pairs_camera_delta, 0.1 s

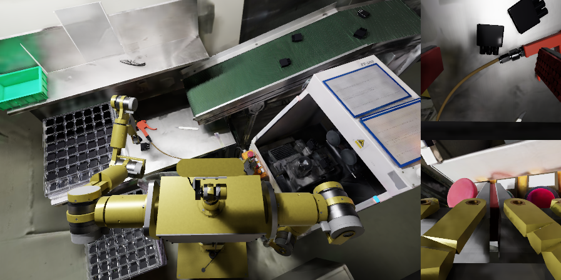R 260 123 1394, 41 -28 87, 50 86 4, 0. L -433 -18 1363, 1 46 89, -24 -86 45, 82. Camera 1341, -1 -47 -88

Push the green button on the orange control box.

R: position x=+0 y=+1 z=+2 rotation rx=+0.2 ry=+0.1 rz=+0.0 | L: position x=+0 y=+0 z=+0 rotation rx=+0.0 ry=+0.0 rz=+0.1 grip=+1
